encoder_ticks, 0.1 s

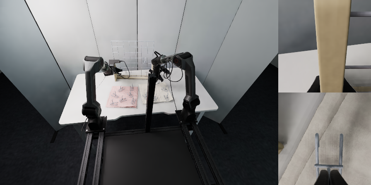R joints 26 116 -77 -12 51 93, 374 -166 66, 15 -9 -98, -86 -50 -8, 2. L joints -14 119 -62 -15 -23 10, 526 197 110, 86 -12 -49, -13 -99 1, 11. Camera -487 81 780, 71 -8 -70, -11 -99 0
2345,3373,1173,1907,2632,3110,2,1888,3402,1341,1874,1782,2162,11

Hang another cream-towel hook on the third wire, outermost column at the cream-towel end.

2340,3369,1172,1912,2633,3106,0,1888,3402,1341,1874,1782,2162,0
